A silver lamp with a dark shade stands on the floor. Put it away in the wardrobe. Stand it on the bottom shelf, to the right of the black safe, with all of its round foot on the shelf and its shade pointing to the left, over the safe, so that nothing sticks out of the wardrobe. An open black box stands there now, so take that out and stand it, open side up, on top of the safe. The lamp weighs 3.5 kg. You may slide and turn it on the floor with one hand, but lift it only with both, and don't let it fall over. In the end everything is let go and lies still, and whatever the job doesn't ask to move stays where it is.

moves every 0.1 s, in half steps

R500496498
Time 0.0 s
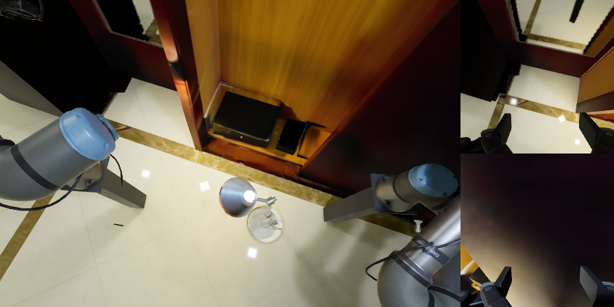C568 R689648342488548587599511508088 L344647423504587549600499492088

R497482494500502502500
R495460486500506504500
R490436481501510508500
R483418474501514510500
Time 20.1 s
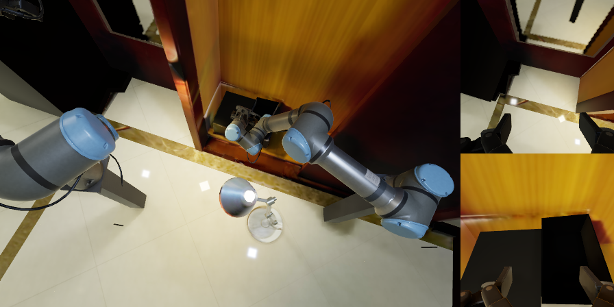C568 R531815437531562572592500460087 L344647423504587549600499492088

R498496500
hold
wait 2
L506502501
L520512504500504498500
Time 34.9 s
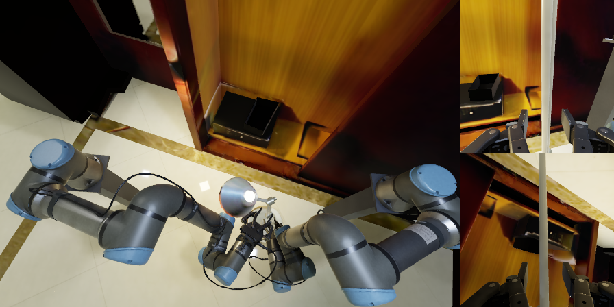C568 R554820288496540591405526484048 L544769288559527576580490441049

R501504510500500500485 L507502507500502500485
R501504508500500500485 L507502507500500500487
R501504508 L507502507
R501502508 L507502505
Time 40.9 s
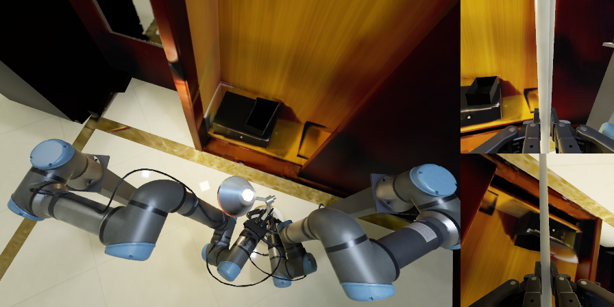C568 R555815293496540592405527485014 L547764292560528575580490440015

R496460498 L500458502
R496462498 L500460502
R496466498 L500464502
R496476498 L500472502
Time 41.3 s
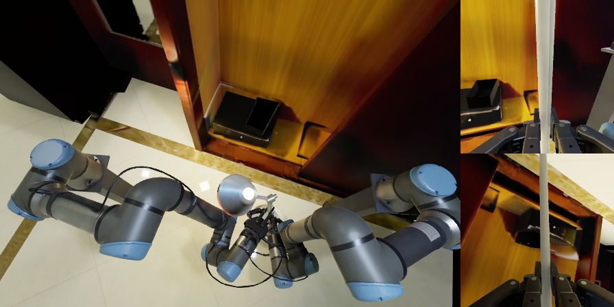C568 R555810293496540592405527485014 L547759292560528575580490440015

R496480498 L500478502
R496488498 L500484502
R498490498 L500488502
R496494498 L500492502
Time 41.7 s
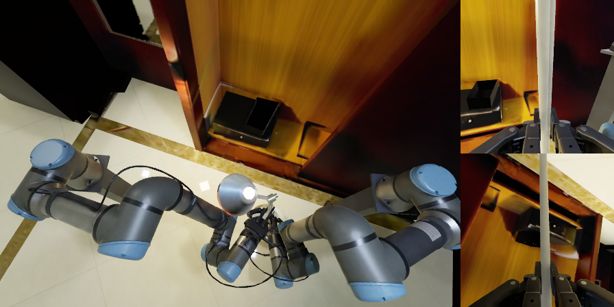C568 R555809293496540592405527485014 L547758292560528575580490440015

R496494498 L500492502
R496494498 L500492502
R496494498 L500492502
R496494498 L500492502
R496494498 L500492502
R498494500 L501492506
R498492504500502502490 L501490510
R502490516 L504488520500502498490
R502488524500506502490 L507486529500504500490
R505486530 L509484533500506500490
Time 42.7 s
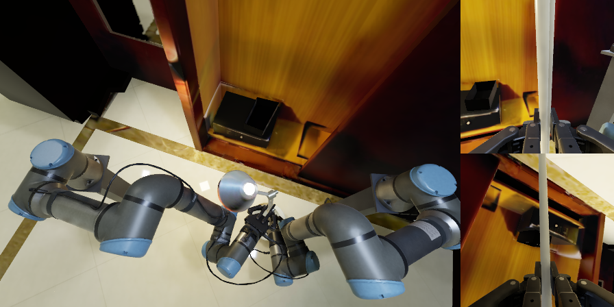C568 R555808295497540592405526486014 L548757294561528574579490439015

R505486530500506500490 L509484533502506500490
R505486530500506500490 L510484535502506498490
R505488530500506500490 L508484535
R504490522 L505488528500504498490
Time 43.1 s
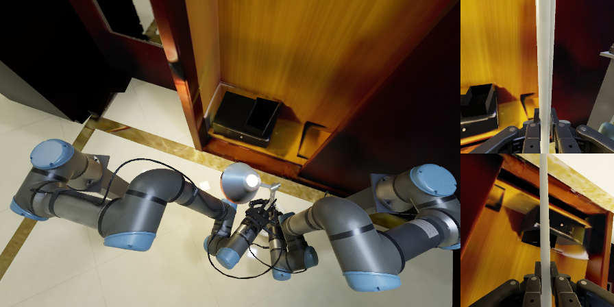C568 R557807301501540592404526490014 L550755300564528572576491436015

R504488522500504502490 L507486527
R504488524500506502490 L509486529500504498490
R505486530500506502490 L510484535500504498490
R505486530500506500490 L510484535500506498490
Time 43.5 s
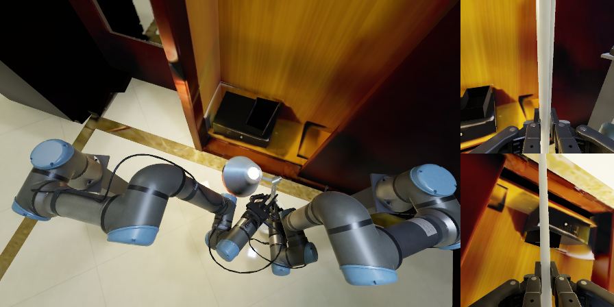C568 R558805306504540592404526493014 L551754305566528570574490434015

R507486529500506500490 L507484533500506500490
R505486530500506500490 L510484535
R505486530500506502490 L509484533500504498490
R505488526 L509484531500504498490
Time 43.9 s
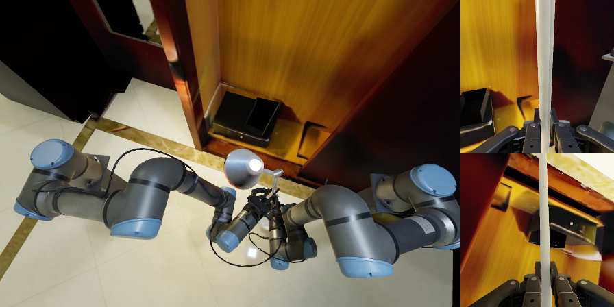C568 R560804311508540591404526497014 L553753310568528567572490431015

R504488524500504502490 L507484531500506498490
R505488526500504502490 L507484531
R507486529500506500490 L510484535502504498490
R507486529500506500490 L510484535502504498490
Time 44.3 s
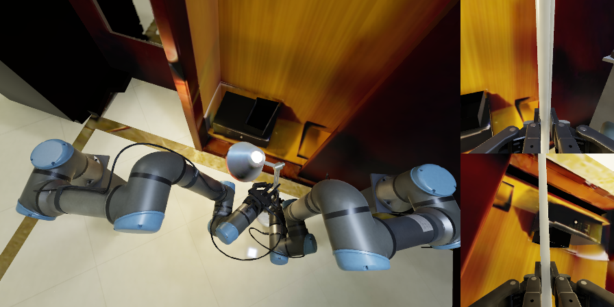C568 R562803316511540591403526500014 L554751315571528565569491429014

R507486529500506500490 L510482535500506498490
R505488530500506502490 L510484535500506498490
R505486530500506502490 L510482535
R505488526 L509484531502504498490
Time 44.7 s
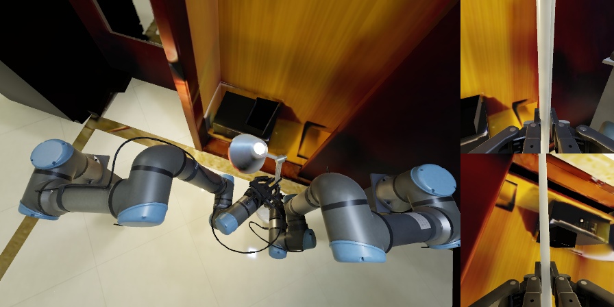C568 R563801321514540590403526503014 L556750321573528562567490426014

R507488525500504500490 L507484531500504498490
R507488525500504500490 L509484533
R507486529502506500490 L510482535500504498490
R507486529502506502490 L510482535500504498490
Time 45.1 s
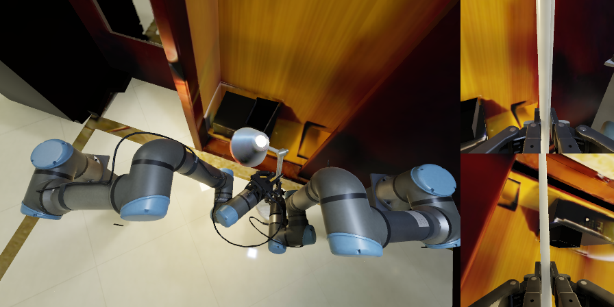C568 R565800326517540590404526506014 L558749326575528560564490424014

R507486531502506502490 L510482535500506498490
R507486529500506502490 L510482535500504498490
R507486529500506500490 L512482535502506498490
R505488526 L509484531
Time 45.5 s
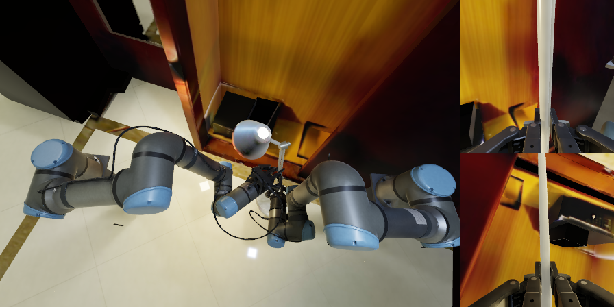C568 R567799331521540589404526510014 L560747331577528557561490421014

R505488526500504500490 L509484533500504498490
R505488528500504502490 L509484533500504500490
R507486531500506502490 L510482535
R507486531500506502490 L510482535502506498490
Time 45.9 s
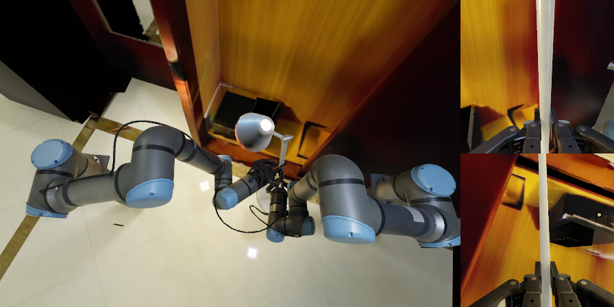C568 R569797336523541588404526513014 L561746336579529554559491420014

R509486529502506500490 L510482535
R509486529502506500490 L510482537500506498490
R507486529502506500490 L512482535
R500500500500500500490 L500500500
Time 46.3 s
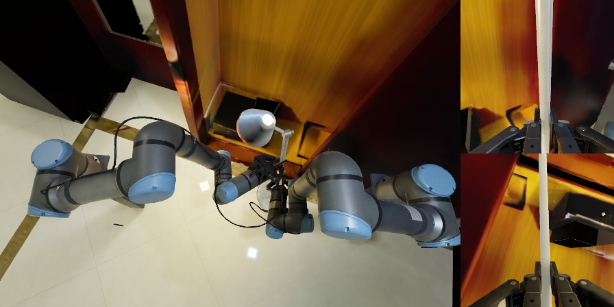C568 R569798338525541588405526515013 L562747339580529552556491418013

R500500500 L500500500500500500490
R493494509 L501494508500500500488
R491488509 L503490508500500500488
R487494507 L504492504500498498489
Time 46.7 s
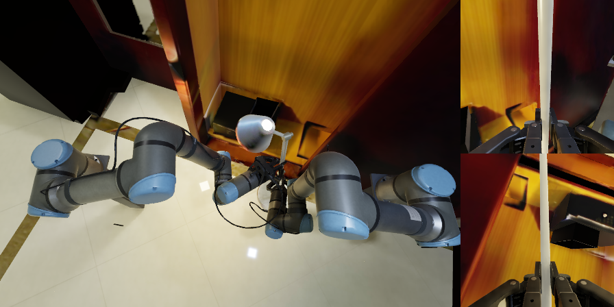C568 R570799338526540588405527515013 L563748339580530551556491418012

R485490510 L506490501
R485494495 L501494492
R486498485 L497498492
R488500485 L497498494
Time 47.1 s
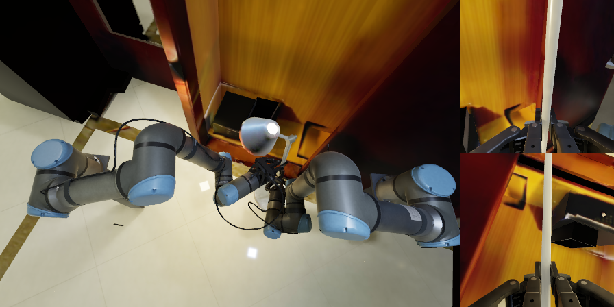C568 R568799338526540588405527516014 L563747337580530552556490418012

R489498493 L498496504
R489498491 L500494504
R488500483 L500494504
R485502475 L500494504
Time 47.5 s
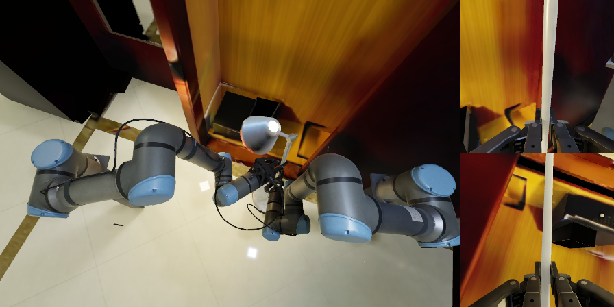C568 R567799336526540588405527516014 L563748337580530552556491418012

R490502483 L500494504
R495498492 L500492504
L500492504
L500492504
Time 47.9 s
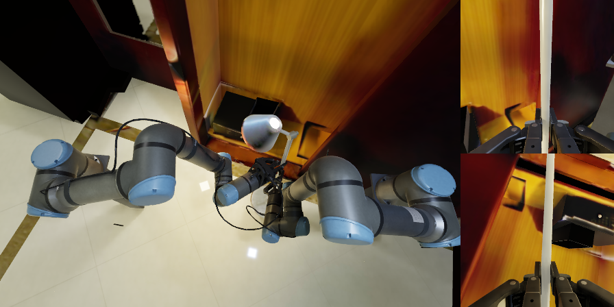C568 R566800334525540588405527515014 L563748337580530552556491418011

L500492504
L500492504
R498496504 L503490506
R501494506 L503488510
R506492516498502500490 L508486517502502498490
R510488521 L510482523
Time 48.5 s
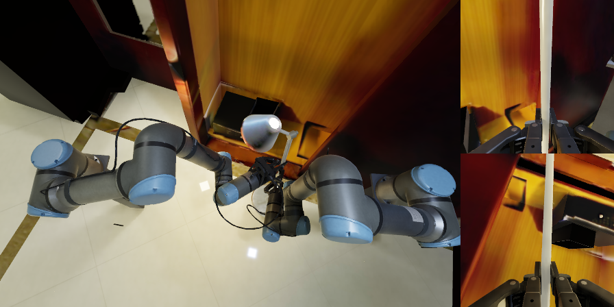C568 R567799336526541588405527516014 L563748338581530551556491417011

R511486527 L513478531502504498490
R509484527500502500490 L513478529
R509484529500504500490 L513478533502502496490
R506486521 L511480525
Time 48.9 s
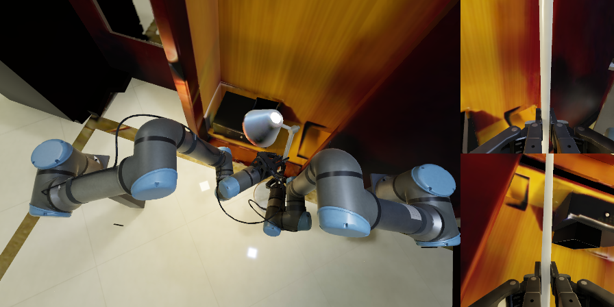C568 R570798341528541587405527518014 L565746343582529550554491416011

R506486523 L511480527504502496490
R508486523500502500490 L511480527
R511484529 L513478533502502496490
R511486529500504498490 L513480531502502496490
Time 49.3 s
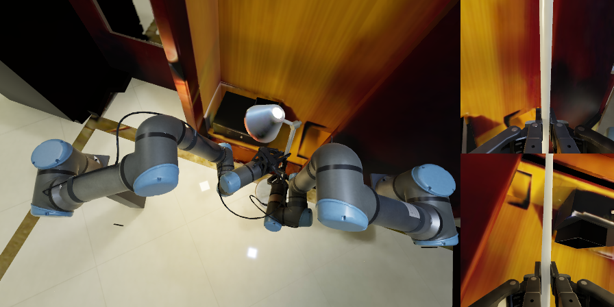C568 R571796344529541586406528519014 L567744346583528549553491416011

R509486525 L511480529
R507484527502504500490 L511478529502502496490
R509484527 L511478531502502496490
R509484531500504500490 L512478535
